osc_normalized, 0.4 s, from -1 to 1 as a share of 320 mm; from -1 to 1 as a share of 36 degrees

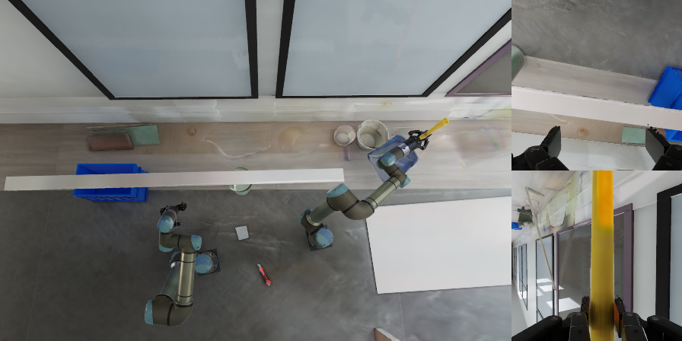R 453 -1088 686, 36 -93 -3, 93 36 0, 28. L 374 471 555, 48 1 -88, -1 100 1, 88. Camera 9 8 2380, 25 -3 -97, -21 -98 -2

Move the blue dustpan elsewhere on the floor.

[0.004, 0.005, 0.001, 0.001, -0.010, 0.006, 1.00, 0.000, 0.000, 0.000, 0.000, 0.000, 0.000, -1.00]
